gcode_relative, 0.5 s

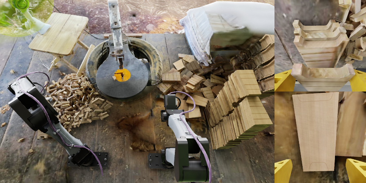R 239 -244 42, 38 -30 -88, -4 -95 31, 70. L 181 441 81, -38 -7 -92, 12 -99 3, 66. Camera -121 -29 928, 50 -1 -87, 2 -100 2

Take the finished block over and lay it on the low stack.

T1 G91 G1 X0.0 Y-2.9 Z-7.4 A0.0 B-0.1 C0.3 S70.1
T2 G91 G1 X0.5 Y-0.2 Z-4.5 A-0.1 B-0.2 C-0.2 S25.3
